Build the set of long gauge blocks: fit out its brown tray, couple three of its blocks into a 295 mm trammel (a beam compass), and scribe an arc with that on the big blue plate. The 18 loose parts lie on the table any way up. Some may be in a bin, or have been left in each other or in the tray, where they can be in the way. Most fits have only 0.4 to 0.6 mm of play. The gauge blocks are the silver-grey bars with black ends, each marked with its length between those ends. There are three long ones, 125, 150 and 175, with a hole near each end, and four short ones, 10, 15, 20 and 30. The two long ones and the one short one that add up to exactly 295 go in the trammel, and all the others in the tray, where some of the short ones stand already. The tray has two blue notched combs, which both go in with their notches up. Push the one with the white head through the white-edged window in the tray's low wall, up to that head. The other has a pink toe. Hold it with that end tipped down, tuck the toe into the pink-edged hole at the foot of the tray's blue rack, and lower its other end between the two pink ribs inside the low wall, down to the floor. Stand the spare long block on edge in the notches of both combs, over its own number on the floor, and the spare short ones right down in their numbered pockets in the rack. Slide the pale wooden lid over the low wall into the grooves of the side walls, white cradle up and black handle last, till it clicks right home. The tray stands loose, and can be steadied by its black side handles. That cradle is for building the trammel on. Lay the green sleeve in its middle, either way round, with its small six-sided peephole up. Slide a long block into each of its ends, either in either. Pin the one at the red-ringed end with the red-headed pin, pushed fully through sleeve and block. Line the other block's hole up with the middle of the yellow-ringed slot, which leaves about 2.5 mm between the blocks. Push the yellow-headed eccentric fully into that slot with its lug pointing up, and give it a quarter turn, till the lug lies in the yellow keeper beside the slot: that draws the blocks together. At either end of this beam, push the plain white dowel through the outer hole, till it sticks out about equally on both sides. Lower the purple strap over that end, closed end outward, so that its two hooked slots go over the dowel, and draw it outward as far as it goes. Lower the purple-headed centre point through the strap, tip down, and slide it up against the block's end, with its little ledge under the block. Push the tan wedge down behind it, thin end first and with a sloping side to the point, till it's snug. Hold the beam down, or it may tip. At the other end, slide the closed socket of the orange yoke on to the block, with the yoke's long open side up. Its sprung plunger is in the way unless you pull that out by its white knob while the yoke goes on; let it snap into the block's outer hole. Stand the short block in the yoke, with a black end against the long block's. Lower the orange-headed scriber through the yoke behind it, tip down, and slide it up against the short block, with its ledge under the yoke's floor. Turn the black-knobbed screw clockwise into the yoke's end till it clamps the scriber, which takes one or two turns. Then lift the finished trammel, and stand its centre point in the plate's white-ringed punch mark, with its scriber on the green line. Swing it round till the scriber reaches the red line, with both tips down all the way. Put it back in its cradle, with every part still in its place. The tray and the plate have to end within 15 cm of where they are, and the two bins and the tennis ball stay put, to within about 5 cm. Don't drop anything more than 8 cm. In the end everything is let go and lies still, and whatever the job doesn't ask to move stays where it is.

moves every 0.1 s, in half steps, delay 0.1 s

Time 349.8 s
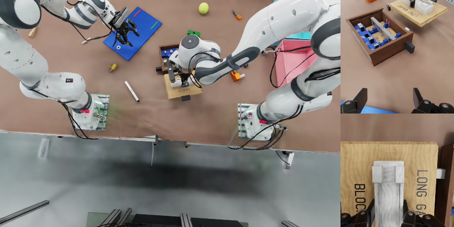C577 R525738348500600494481506598040e620601334 L454729411561573470456500410073e387598348

R483506547514508501490
R483506547512508501490
R483506549512508501490
R483506549512508501490
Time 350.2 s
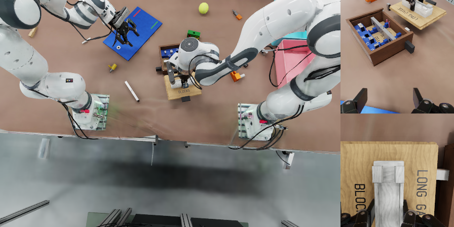C577 R525741347500600494481506598040e619602336 L454729411561574470456500410073e387598347

R483500549512508501490
R481494547514508501490
R481490549514508501490
R481488549514508501490
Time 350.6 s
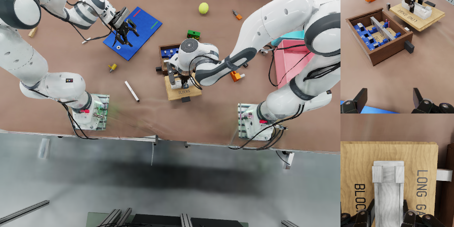C577 R525743347500600494480506598040e618603338 L454729410561574470456499410073e387598347

R481486549514510501490
R481486551514510501490
R483486545512508501490
R490490531508504500490
